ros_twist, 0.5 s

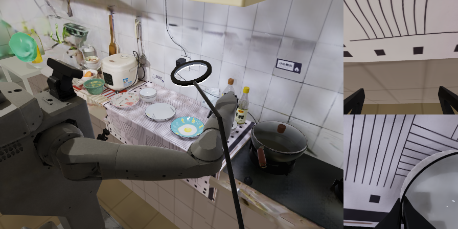R 734 -387 51, 15 6 -99, 93 33 16, 3. L 429 290 -217, 87 9 -48, 1 -99 -16, 89. Base. Camera -221 -810 838, 63 53 -56, 65 -76 0

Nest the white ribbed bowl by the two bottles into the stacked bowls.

right_twist: {linear: {x: -0.013, y: 0.004, z: 0.010}, angular: {x: -0.03, y: 0.05, z: 0.01}}
right_gripper: {position: 0.000}
left_twist: {linear: {x: 0.000, y: 0.000, z: 0.000}, angular: {x: 0.00, y: 0.00, z: 0.00}}
left_gripper: {position: 0.089}
cmd_vel: {linear: {x: 0.000, y: 0.000}, angular: {z: 0.000}}
